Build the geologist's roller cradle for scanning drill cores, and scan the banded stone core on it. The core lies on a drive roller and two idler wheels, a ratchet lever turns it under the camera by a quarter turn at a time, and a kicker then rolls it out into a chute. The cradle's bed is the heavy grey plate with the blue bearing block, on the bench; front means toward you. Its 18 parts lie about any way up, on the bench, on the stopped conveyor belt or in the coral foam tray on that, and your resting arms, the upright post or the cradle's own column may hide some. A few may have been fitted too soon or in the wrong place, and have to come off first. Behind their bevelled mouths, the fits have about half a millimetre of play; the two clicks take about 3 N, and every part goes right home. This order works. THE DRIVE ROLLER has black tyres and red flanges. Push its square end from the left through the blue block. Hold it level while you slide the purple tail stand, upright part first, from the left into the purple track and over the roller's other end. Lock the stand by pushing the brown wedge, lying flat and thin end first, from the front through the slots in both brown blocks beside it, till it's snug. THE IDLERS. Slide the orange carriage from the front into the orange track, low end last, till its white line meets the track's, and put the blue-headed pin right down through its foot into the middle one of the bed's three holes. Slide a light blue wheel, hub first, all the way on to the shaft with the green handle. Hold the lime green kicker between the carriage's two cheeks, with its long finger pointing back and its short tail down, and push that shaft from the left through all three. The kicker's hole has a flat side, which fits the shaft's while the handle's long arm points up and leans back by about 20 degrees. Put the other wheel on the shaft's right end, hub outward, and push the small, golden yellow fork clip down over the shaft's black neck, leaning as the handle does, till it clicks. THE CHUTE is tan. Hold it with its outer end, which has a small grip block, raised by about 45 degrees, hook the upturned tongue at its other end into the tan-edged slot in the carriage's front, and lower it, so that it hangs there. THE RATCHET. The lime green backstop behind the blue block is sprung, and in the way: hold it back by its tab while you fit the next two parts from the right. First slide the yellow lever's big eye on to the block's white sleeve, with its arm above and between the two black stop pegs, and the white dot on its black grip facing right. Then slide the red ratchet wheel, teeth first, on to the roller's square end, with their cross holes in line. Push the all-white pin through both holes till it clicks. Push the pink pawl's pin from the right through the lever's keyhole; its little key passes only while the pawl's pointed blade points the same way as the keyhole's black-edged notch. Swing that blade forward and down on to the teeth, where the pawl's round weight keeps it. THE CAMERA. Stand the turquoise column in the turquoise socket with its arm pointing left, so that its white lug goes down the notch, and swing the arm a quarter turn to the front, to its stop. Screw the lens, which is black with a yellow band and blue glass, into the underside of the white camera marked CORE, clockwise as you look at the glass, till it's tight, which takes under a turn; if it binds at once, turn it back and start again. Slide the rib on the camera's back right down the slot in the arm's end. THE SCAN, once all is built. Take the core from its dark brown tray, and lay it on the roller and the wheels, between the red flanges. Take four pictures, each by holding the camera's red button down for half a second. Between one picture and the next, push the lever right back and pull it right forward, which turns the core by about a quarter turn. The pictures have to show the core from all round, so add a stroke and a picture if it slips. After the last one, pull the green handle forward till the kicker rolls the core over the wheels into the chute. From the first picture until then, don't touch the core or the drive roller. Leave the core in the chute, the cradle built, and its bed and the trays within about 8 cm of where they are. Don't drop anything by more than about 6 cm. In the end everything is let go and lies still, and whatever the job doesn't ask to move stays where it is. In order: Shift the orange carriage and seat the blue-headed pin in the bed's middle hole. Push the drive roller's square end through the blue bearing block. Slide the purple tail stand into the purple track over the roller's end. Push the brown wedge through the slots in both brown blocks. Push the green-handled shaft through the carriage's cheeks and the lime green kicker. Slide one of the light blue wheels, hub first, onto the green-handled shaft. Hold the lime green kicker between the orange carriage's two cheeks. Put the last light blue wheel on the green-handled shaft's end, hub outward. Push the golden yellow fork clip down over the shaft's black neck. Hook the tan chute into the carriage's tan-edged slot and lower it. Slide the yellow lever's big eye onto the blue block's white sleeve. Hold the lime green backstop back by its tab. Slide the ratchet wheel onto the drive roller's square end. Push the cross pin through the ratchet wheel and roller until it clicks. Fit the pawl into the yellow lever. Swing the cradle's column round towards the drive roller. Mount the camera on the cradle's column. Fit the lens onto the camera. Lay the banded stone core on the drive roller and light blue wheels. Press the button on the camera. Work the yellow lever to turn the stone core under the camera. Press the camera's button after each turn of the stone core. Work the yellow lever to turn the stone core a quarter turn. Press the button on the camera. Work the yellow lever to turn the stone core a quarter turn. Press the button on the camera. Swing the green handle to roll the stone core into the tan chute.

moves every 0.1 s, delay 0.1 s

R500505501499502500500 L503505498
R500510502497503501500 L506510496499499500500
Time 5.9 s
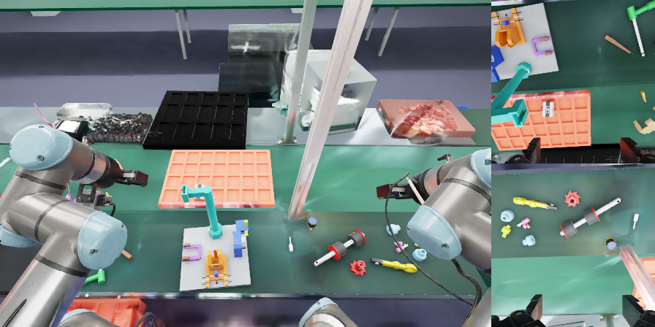C547 R601643357503588547400501504088 L421641367503588547400500507088

R500515504496505501500 L509514494
R500519504495506502500 L511516493498499500500
R500520505494506502500 L512518493
R500521505494507502500 L513519492497499500500
R500520505494506502500 L513519493
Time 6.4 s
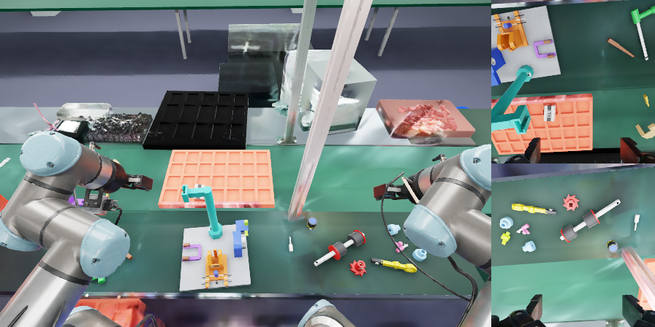C547 R601647358504590543400500510088 L424645365503589546400500506088

R500520505494506502460 L513519492497499500460
R500520505494506502460 L513519492497499500460
R500521505494507501460 L513519492497499500460
R500521505494507501490 L513519492
R500522505494507501463 L513520492498499500462
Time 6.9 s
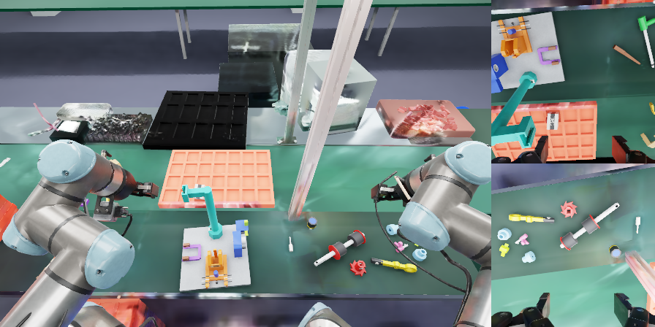C547 R601654360506593537402499517053 L428652363502590543400500505053

R500522505494507501477 L513520492498499500478
R500521505494507501489 L512519493498499500488
R500520505494507501489 L512519493497499500488
R500520505494507501500 L512519492497499500500
R500521505494507501500 L512519492497499500500
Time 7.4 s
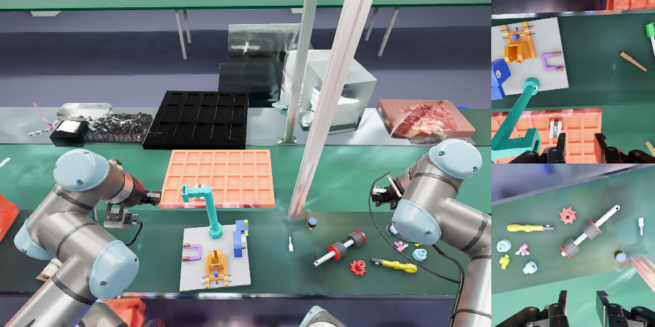C547 R601660361507595530403500525036 L432658361502591540400501504035

R500521505494507501500 L513519492
R500521504494507501500 L513519492498498500500
R500521504494507501500 L513520492
R500520504495507501500 L512519492498498500500
R500521505495507500500 L512519492
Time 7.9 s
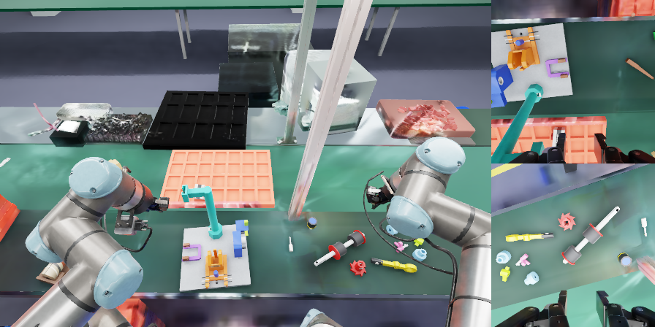C547 R601666362508597524405500532036 L436663358502592538400501502035

R500521505495507500500 L512519492497499500500
R500521505494507500500 L512519492497499500500
R500521505494507500500 L513519492497499500500
R500521505494507500500 L513519492497499500500
R500521505494507500500 L513520492
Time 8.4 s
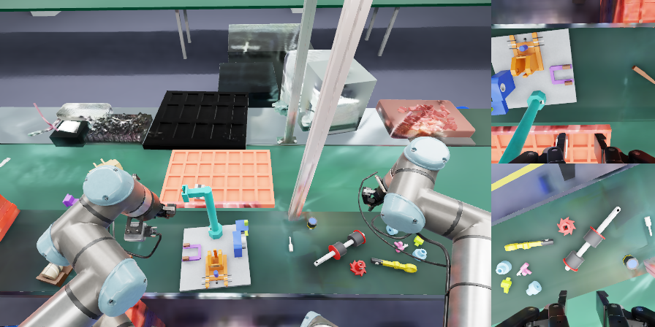C547 R602671364510598518407502538036 L439669356501593536400501501035

R500520504494507500500 L512519493498499500500
R500520504494507500500 L512519493498499500500
R500521504495507500500 L513518493
R500521505495507499500 L513519492498499500500
R500521505495507499500 L513519492497499500500
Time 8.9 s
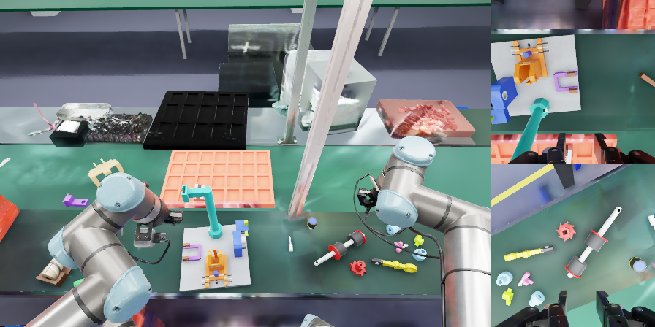C547 R602678365512599511411505545036 L444675354501594534400501500035

R500521505494507499500 L513519492497499500500
R500521505494507499500 L513519492497498500500
R500520504494507499500 L513519493
R500519505495507499500 L513519493
R500519505495507499500 L513519493498499500500
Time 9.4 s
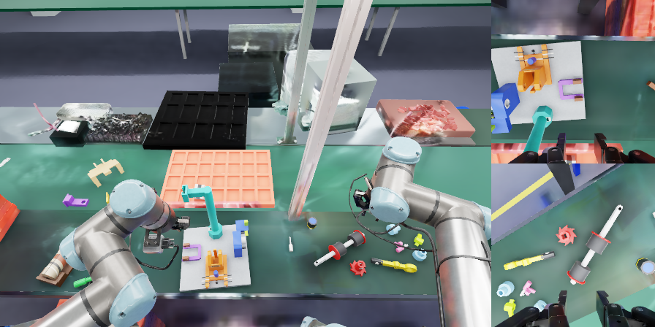C547 R602683366513599505414509551036 L447680352500595531400501499035

R500520505495507499500 L513519493498499500500
R500520505495507499500 L513520492497499500500
R500520506495507499500 L514520492497499500500
R500520506495507499500 L514520492497499500500
R500519505495507498500 L513519493
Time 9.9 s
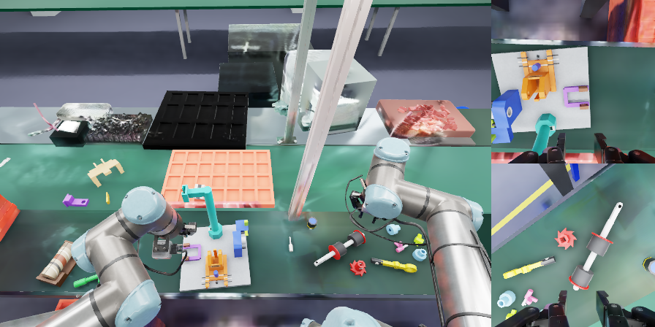C547 R601690368515599498419513557036 L451686350500596529400501498035

R500519505495507498500 L513519493498499500500
R500519505495507498500 L513519493498499500500
R501520505495507498500 L513519492497499500500
R501520506495507498500 L513520492497498500500
R501520506495508498500 L513520492497498500500
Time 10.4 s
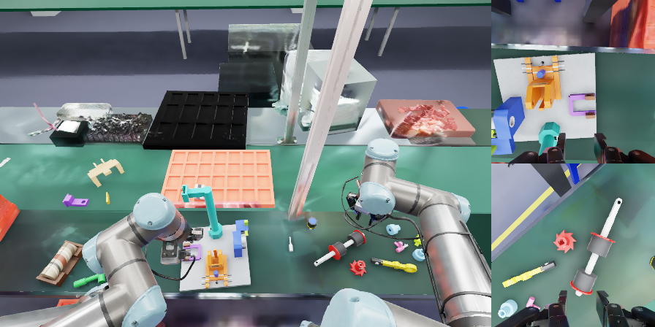C547 R602695369516598492423517561036 L455691348500596527400501497035

R500520506495508498500 L513520492497498500500
R500519505495507498500 L513519492
R500519505495507498500 L513519492
R500519505495507498500 L513519492498499500500
R500520505495507497500 L513519492
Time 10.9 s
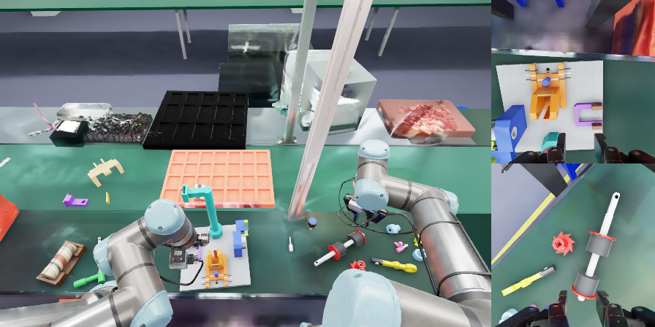C547 R602701371518597486428522566036 L459697346500597524400501495035

R500520505495507497500 L513520492497499500500
R500520505495507497500 L513520492497499500500
R500520505495507497500 L514520492497499500500
R500519505495507498500 L513519493
R500519505495507497500 L513519493498499501500
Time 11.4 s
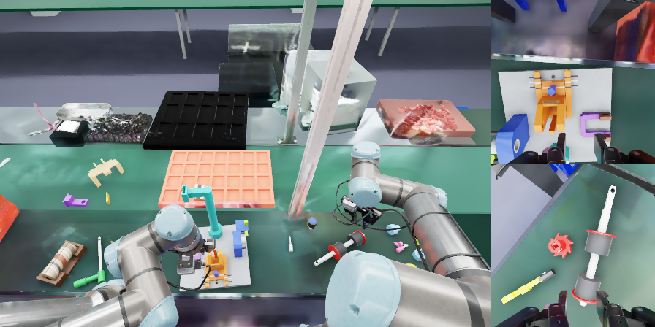C547 R602707372519596480434528570036 L463703344499598522400501494035

R500520505495507497500 L513519493498499501500
R500520505495507497500 L513519492497499501500
R500520505495507497500 L513520492497499500500
R500520505495507497500 L513520492497499500500
R500519505495506497500 L513519492
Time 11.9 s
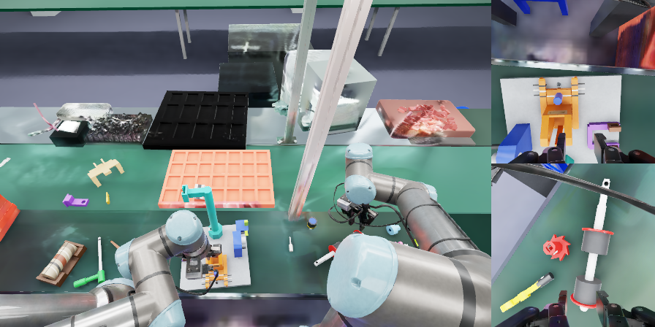C547 R602713373521594473441534573036 L467709341499598519400500493035

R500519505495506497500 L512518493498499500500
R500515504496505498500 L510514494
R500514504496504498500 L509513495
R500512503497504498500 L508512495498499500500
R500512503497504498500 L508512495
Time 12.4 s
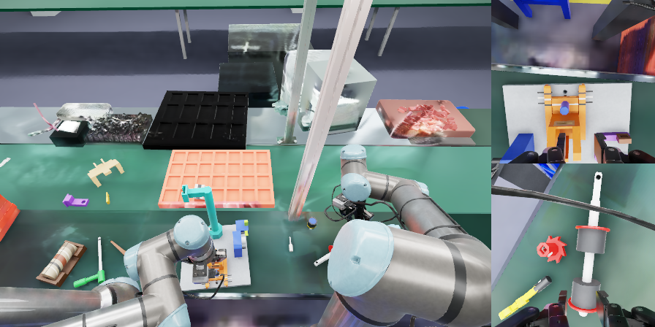C547 R602718375521592468446539575036 L470714340499598517400500492035

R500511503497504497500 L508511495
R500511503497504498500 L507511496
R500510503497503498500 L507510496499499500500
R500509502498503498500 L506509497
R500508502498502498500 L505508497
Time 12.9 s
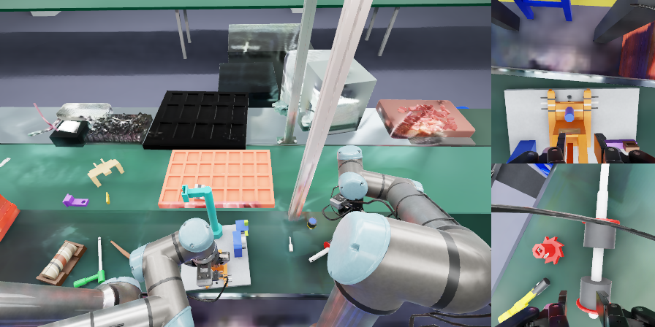C547 R602721375522591465450542576036 L472717339498599516400500491035

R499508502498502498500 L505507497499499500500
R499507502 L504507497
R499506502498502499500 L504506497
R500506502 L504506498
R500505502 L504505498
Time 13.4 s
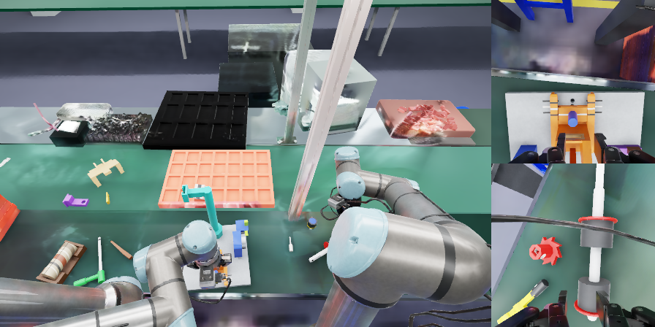C547 R602723376523590463452544576036 L473719338498599515400500490035

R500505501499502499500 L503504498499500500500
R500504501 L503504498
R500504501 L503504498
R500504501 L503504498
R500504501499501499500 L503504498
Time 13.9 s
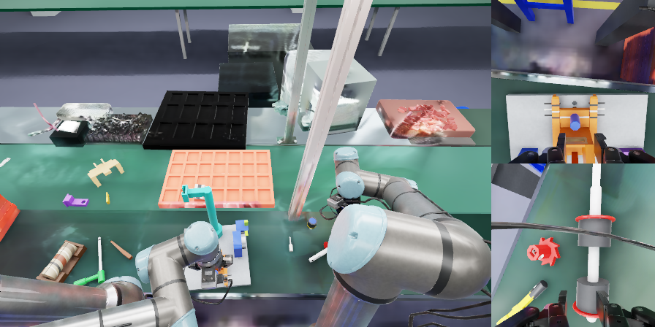C547 R602724376523589462454545576036 L474720338498599515400500490035

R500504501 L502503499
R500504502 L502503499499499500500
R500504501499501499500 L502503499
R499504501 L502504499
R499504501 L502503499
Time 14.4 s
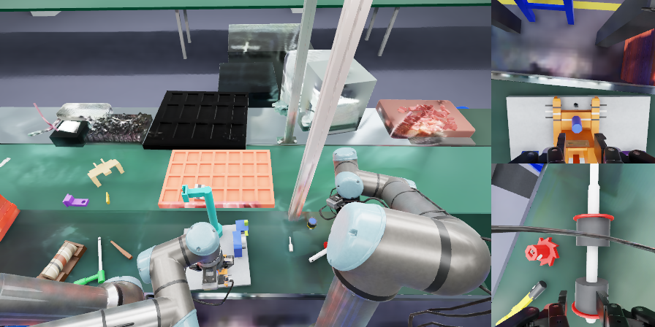C547 R602725376523589461455546577036 L475721337498599514400500490035

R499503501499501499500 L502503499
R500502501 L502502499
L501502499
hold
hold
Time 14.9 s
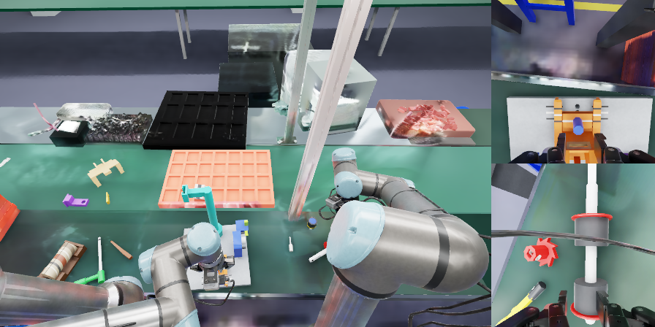C547 R602726376524588460456547577036 L475722337498599514401500490035

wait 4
L500505501499501500500
L500510501
L500511502499502500500
L499514502
L499514502499502500500
L499515502499502500500
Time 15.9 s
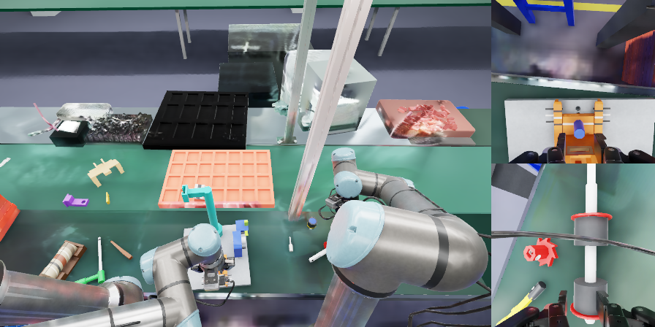C547 R602726377524588460456547577036 L475725337499599513400500491035

L499512502
L499511502
L499511502500502500500
L499510501
L499510501
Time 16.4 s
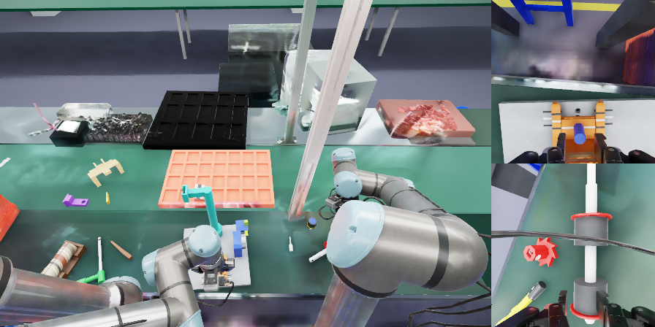C547 R602726377524588460456547577036 L475728338499599512400500493035

L499509501
L500509501
L500508502
L500507502
L499506502
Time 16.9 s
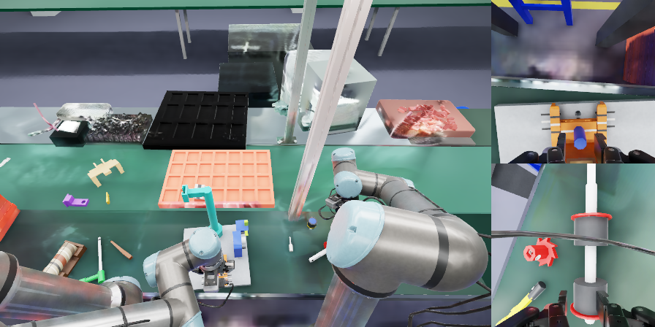C547 R602726377524588460456547577036 L475731338499599512400500494035

L499505501
L499504501
L500504501
L500504501
L500504501
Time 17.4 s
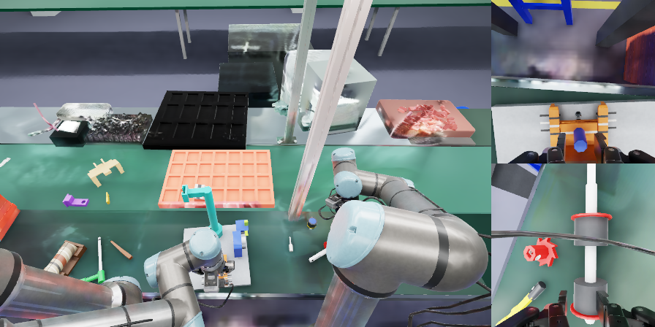C547 R602726377524588460456547577036 L475733338499599512400500494035

L500504501
L499504501
L499504501
L499504501
L499504501
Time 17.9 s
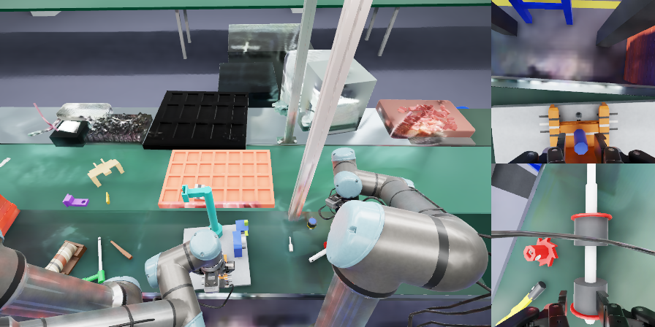C547 R602726377524588460456547577036 L475734338499599512400500494035

L500503501
L500503501
L500503501
L500503501
L499502501
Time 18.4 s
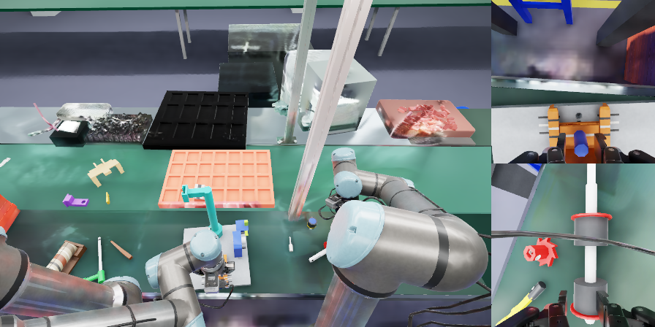C547 R602726377524588460456547577036 L475735338499599512400500494035

hold
L499501501499501500465
L500500500499501500465
L500500500499500500465
hold
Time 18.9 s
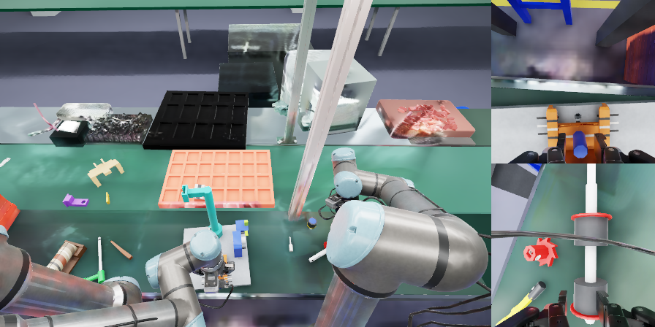C547 R602726377524588460456547577036 L475735338499599512400500494021

L501499500500500499480
L500499500500500500485
L500499500500500500485
L500499500500500500485
hold
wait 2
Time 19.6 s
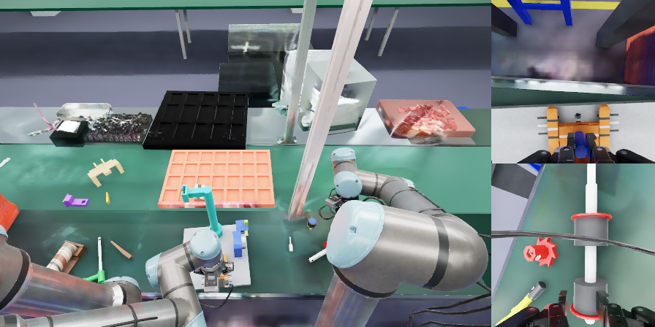C547 R602726377524588460456547577036 L475735338499599511400500494016

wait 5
L500499500
L500497500
L500495500
L500493500
L500493500
L500492500
L500494499
L500496498
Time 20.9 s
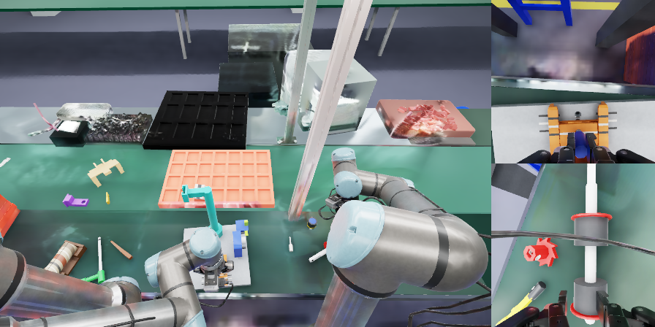C547 R602726377524588460456547577036 L475733338499599511400500494016

L500497498
L500499497
L500499497
L500500496
L500500496
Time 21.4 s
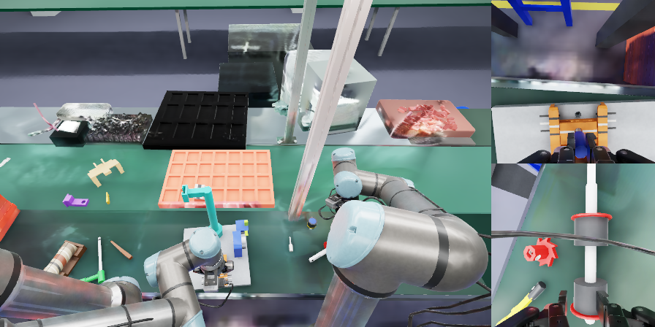C547 R602726377524588460456547577036 L475732338499599512400500494016

L500500495
L500500495
L500501495
L500501495
L500501496
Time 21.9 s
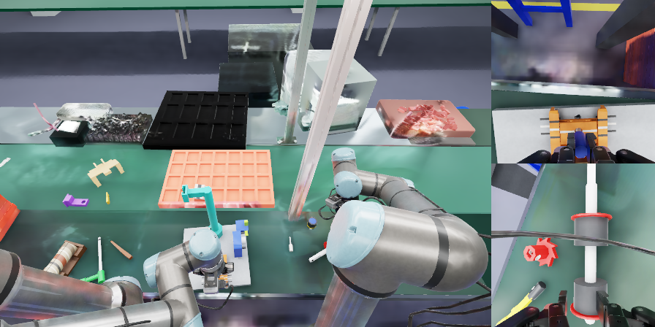C547 R602726377524588460456547577036 L475732337499599512400500494016

L500501497
L500500498
hold
hold
hold
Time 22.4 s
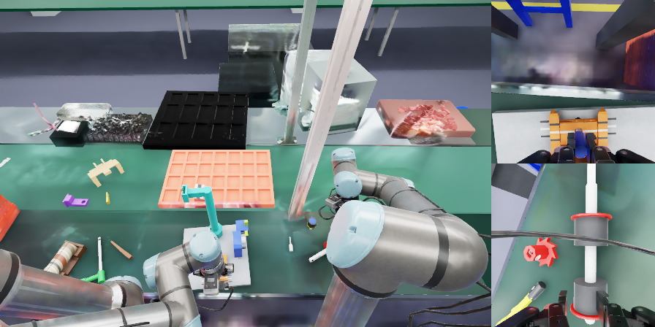C547 R602726377524588460456547577036 L475732336499599511400500494016

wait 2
L500502500
L500503500
L500503500
L500504500
L500504500
L500504500
L500503500
L500503500
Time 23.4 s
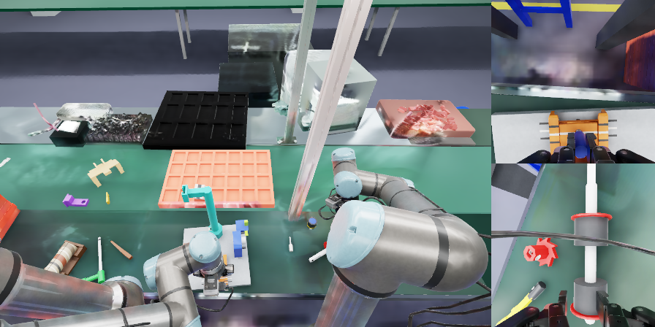C547 R602726377524588460456547577036 L475733336499599511400500494016

L500504500
L500504500
L500504500
L500504500
L500504500
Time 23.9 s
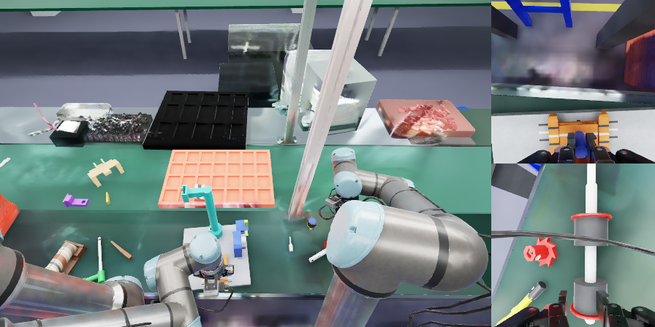C547 R602726377524588460456547577036 L475734336499599512400500494016

L500504500
L500503500
L500502500
hold
hold
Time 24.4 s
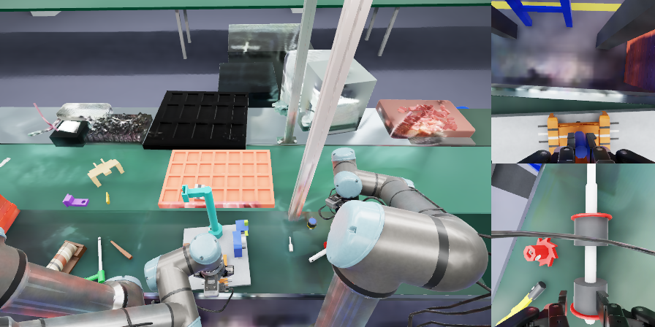C547 R602726377524588460456547577036 L475735336499599512400500494015

hold
hold
L500500500500500500514
L500500500500500500512
L500500500500500500512
L500500500500500500512
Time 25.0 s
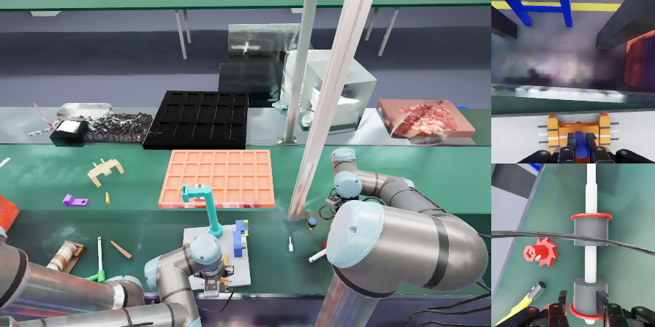C547 R602726377524588460456547577036 L475735336499599511400500494022

L500500500501500500505
hold
hold
hold
hold
